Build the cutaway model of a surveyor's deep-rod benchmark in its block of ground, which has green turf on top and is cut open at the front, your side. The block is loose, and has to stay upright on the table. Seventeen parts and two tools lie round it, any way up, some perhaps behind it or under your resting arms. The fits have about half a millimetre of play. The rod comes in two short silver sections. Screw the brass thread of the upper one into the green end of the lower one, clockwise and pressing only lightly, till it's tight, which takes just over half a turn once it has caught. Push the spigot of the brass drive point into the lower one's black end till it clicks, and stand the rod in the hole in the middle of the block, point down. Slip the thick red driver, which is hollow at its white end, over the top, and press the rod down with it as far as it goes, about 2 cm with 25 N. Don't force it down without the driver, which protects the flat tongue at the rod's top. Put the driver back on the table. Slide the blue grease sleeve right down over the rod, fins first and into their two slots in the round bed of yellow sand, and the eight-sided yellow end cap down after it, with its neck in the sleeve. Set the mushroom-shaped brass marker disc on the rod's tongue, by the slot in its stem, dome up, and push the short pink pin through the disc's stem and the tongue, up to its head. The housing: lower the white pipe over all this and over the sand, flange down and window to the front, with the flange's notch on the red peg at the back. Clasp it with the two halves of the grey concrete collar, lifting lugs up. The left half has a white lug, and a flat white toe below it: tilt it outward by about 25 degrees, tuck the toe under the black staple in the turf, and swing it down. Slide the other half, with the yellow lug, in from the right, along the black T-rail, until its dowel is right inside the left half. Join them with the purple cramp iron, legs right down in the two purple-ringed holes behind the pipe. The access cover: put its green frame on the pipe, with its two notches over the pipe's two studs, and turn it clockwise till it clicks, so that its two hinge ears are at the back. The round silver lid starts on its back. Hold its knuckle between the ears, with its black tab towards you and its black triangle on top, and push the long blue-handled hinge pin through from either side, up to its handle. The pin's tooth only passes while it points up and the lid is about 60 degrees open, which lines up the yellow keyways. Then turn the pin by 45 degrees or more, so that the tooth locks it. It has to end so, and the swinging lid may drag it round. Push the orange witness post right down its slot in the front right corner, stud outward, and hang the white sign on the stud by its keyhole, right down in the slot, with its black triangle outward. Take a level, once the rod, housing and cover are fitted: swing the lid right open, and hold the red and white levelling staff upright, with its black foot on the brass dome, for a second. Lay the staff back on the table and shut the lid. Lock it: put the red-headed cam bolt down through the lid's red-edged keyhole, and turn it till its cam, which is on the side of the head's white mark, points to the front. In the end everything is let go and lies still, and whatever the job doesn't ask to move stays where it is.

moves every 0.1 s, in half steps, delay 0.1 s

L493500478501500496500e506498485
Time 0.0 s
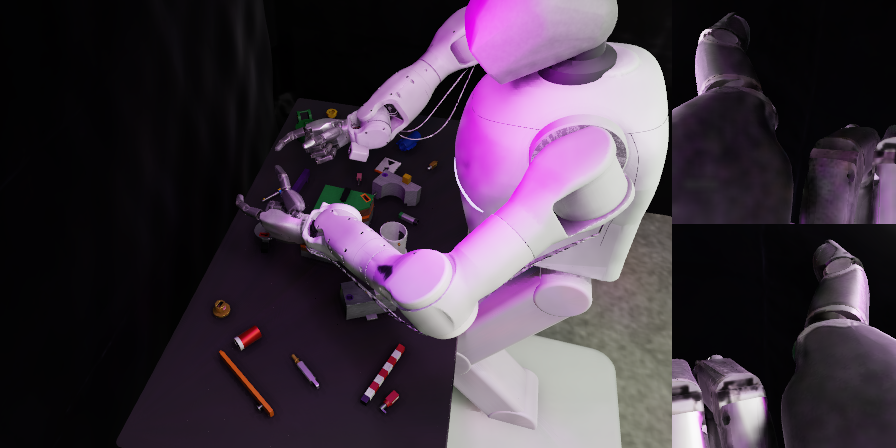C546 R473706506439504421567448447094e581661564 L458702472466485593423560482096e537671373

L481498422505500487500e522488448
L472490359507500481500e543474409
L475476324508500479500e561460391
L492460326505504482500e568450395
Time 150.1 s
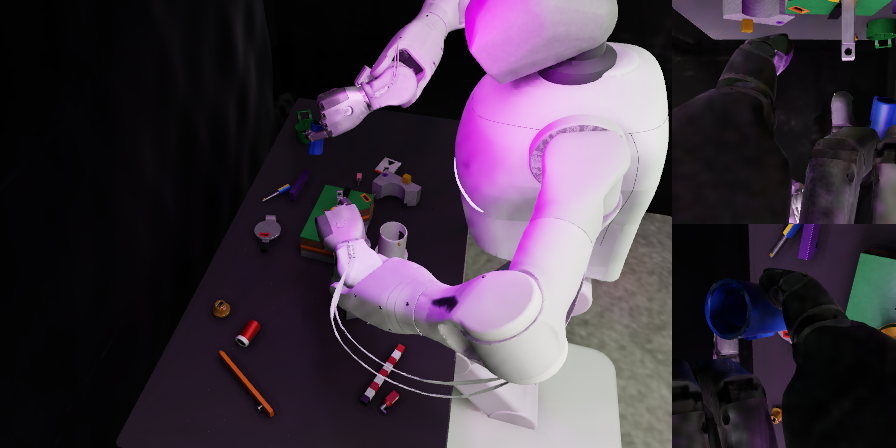C546 R490688492440561552574517565030e567632559 L505705444501575566441447561043e553645342

R558536394537454499490e440430417
R547530439532466501490e458442430
R528520470520482499490e478464457
R510508491509494499490e492488482
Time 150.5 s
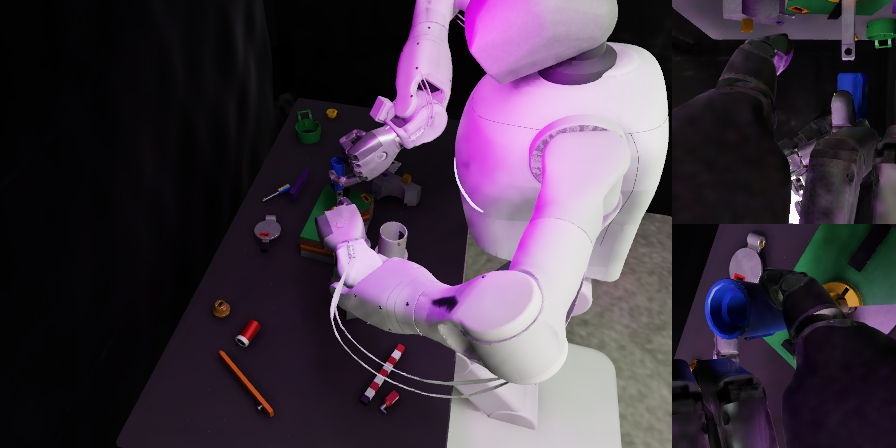C546 R499694477428552547556501583030e557621546 L505705444501575566441447561043e553645342

hold
hold
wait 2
R499506504503504499490
R496512509506506496490
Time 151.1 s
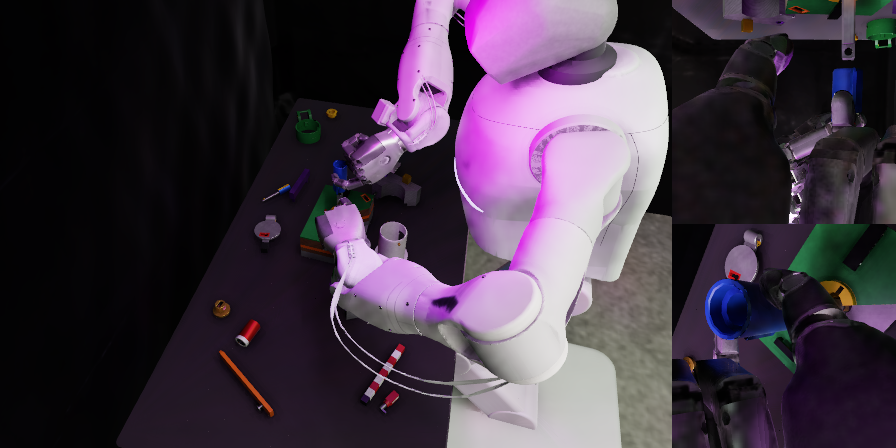C546 R500695477428551548555499584030e555620544 L505705444501575566441447561043e553645342

R498520506503504497490e490488477
R500526500e490490477
R499526497
R501528498
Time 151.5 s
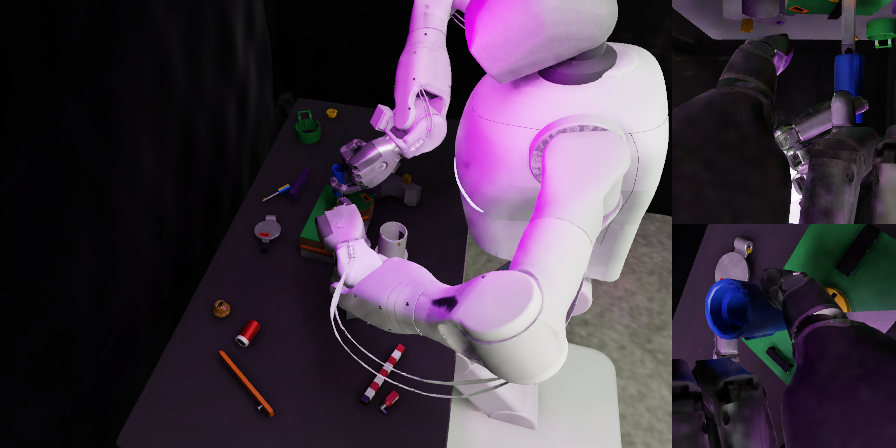C546 R500699478430551551557496582030e554619540 L505705444501575566441447561043e553645342

R501528498
R501528496
R501528496
R501528496e492510486
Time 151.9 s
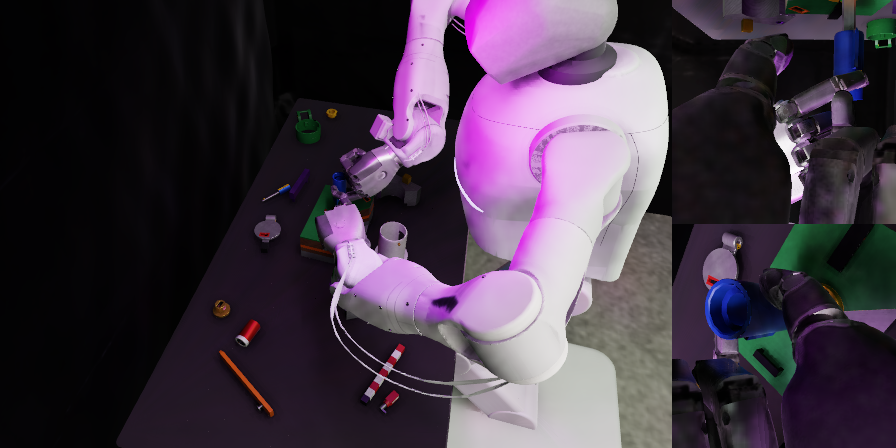C546 R500705477430551551557496582030e552623539 L505705444501575566441447561043e553645342

R501528496e492510486
R501526498
R503522499
R501520498
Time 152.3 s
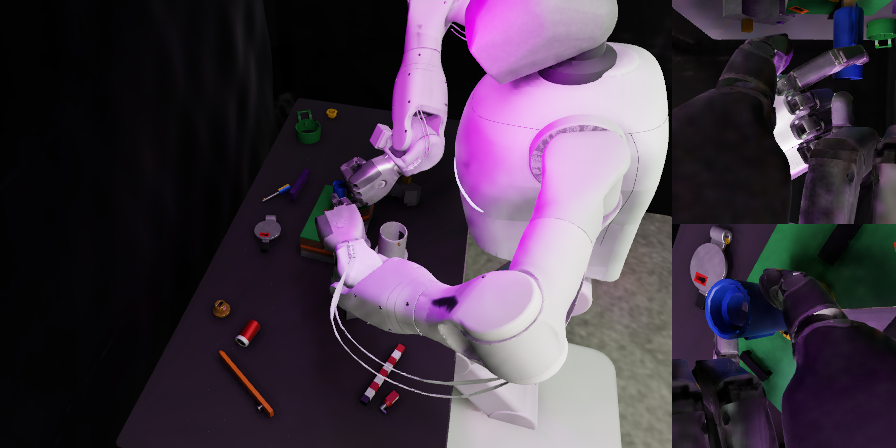C546 R500711477430551551557496582030e551626537 L505705444501575566441447561043e553645342

R501520498
R501516498
R501514498
R501514498
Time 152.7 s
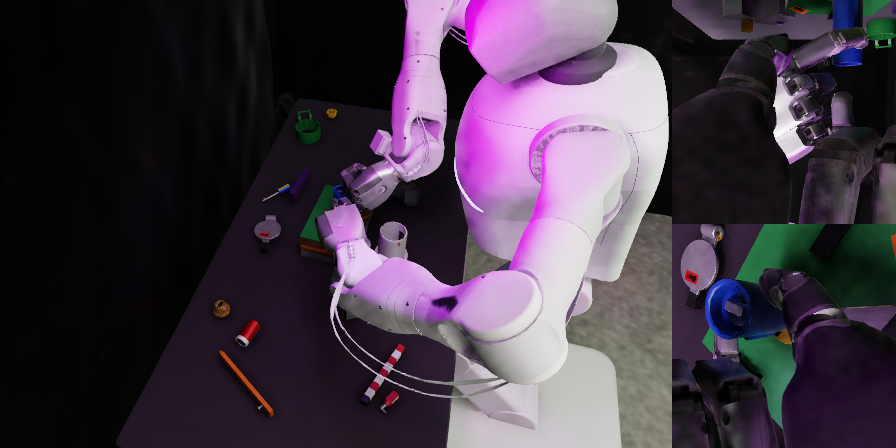C546 R500714477430551551557496582030e550629536 L505705444501575566441447561043e553645342

R500514500
R500510500
R500508500
R501512498
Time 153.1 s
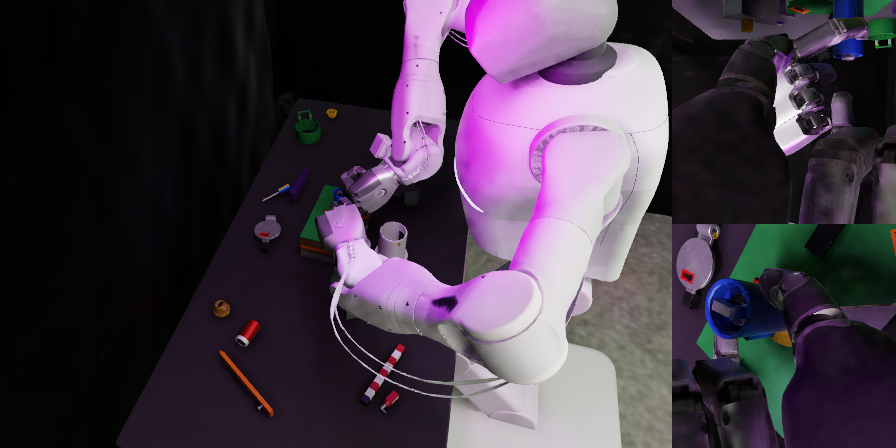C546 R500716477430550550557497582030e550630535 L505705444501575566441447561043e553645342

R501512498
R500510500
R500508500
R501508498
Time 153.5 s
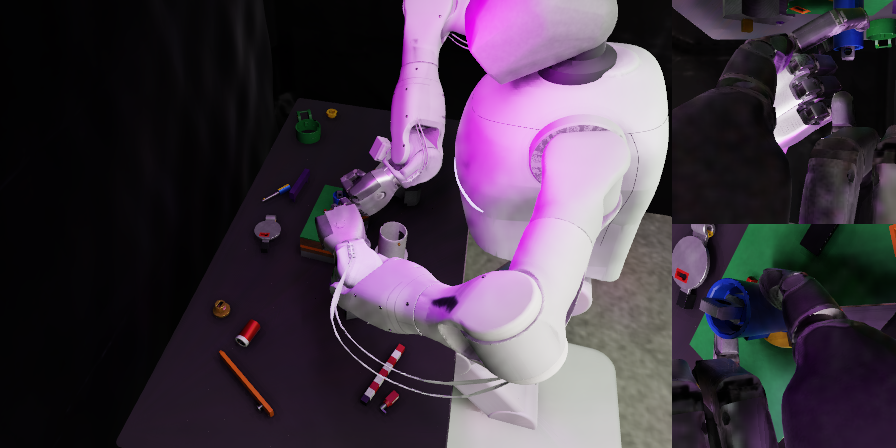C546 R500718477430551551557496582030e549632535 L505705444501575566441447561043e553645342

R501506498
R502506501
R502508501
R501510498
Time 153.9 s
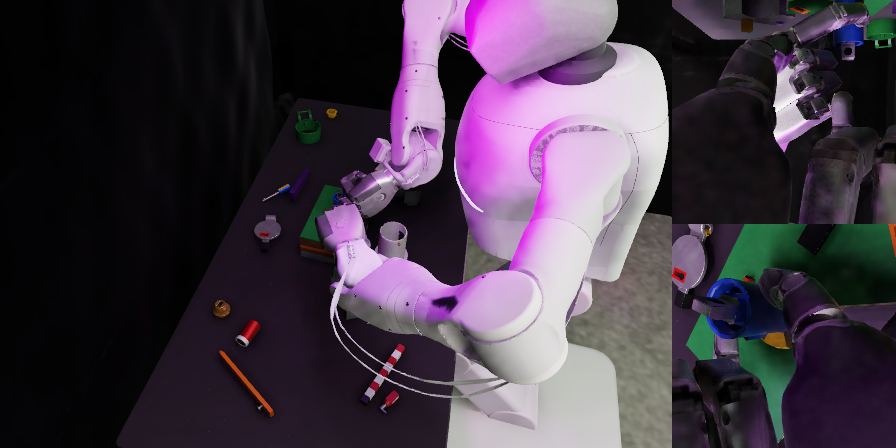C546 R500719477430550550557497582030e549633534 L505705444501575566441447561043e553645342

R501510498
R501508498
R500508500
R500508500
